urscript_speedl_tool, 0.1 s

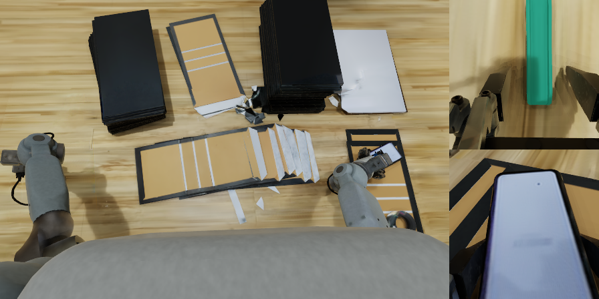R 644 928 251, 73 58 36, 44 0 -90, 84. L -644 926 180, -49 87 -6, -12 0 99, 53. Camera 946, 3 95 30, 100 -3 0

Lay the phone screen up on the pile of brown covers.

speedl(in_tool([-0.020, -0.005, 0.008, 0.00, 0.00, 0.00]), a=5) # right
rq_move(150) # right
speedl(in_tool([-0.016, 0.001, 0.025, 0.00, 0.00, 0.00]), a=5) # left
rq_move(127) # left
